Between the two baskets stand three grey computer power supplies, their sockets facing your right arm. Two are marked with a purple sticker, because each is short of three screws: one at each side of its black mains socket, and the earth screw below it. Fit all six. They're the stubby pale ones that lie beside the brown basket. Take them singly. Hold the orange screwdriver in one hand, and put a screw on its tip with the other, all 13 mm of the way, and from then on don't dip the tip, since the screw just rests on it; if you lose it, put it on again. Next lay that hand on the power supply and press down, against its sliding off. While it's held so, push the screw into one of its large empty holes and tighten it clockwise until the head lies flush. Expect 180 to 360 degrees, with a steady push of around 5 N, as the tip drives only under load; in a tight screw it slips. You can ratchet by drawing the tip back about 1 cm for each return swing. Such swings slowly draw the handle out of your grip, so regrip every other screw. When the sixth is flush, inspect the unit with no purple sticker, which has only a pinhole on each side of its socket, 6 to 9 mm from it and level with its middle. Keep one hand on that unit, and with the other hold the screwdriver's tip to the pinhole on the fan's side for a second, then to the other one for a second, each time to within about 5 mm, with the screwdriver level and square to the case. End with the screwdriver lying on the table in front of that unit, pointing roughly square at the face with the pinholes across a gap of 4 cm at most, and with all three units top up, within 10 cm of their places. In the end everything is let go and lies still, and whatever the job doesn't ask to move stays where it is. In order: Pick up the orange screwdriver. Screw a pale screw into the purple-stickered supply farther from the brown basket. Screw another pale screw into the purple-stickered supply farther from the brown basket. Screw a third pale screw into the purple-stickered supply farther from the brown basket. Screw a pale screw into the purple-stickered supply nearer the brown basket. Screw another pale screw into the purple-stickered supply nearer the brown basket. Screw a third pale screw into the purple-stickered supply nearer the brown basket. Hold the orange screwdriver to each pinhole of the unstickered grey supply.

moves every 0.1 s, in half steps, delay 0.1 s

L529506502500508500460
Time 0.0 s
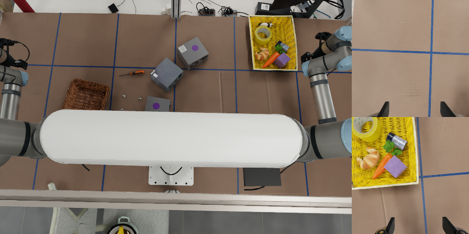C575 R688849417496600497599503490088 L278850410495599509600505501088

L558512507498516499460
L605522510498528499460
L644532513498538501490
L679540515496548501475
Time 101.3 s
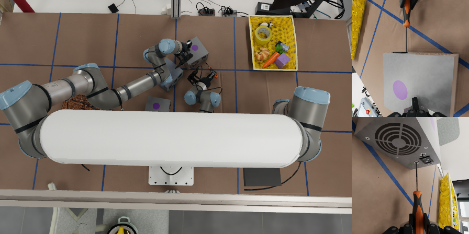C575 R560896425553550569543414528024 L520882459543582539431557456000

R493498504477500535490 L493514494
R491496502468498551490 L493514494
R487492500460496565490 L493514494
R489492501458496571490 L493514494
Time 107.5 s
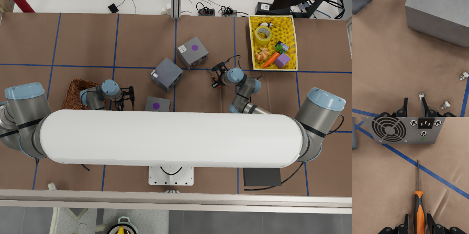C575 R565903411485596523583500555038 L415891368500600502519502402027

L467530471494490500500
L490524493
L498518501
L501512504
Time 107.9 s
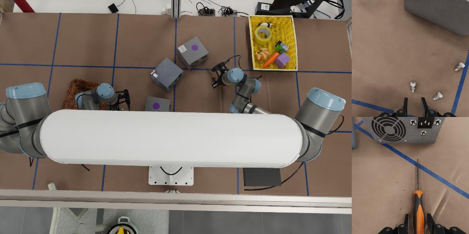C575 R565903411485596523583500555038 L411894365500600499524499403027

L503506503
L501502502
hold
hold
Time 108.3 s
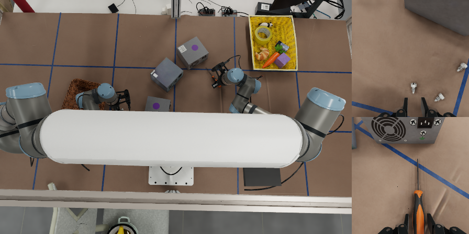C575 R565903411485596523583500555038 L411895365500600499524499403027

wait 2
R499504502498500499500 L510516503502504501500
R501510504496502499500 L521534506
R501510504496502499462 L524546505502506501500
R503510505497502497462 L524552503
R503508503499502498462 L514546502
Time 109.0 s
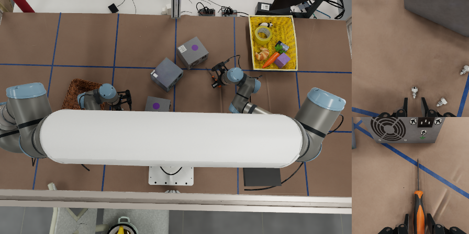C575 R565904411485596522584500555038 L413898366500600500522500403027

R501506502 L506538500
R502504501500500500476 L502528499
R502502501500500500476 L501518498
R499482498503498497476 L501512498500500500473
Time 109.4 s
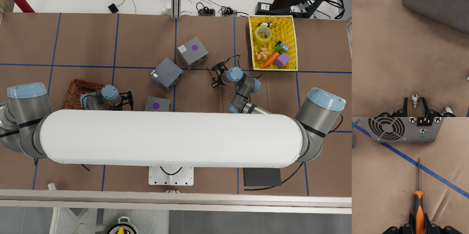C575 R565904411486597522584500555024 L414903366500600500521500402027

R494462492507496496490 L501508498500500500473
R485450479516488488490 L501506498500500500473
R475444465525482485490 L501504498
R465452454533476479490 L501502498500500500489
